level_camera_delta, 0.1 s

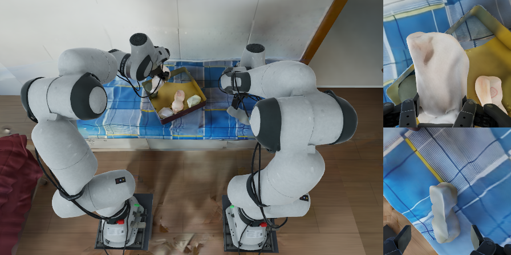R 239 954 658, 2 100 -1, 64 0 77, 86. L -179 950 809, 9 96 25, 95 -1 -31, 55. Camera 1238, -1 88 48, 100 1 0

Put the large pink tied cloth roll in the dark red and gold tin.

R507494493501496502499 L510495477500507502461
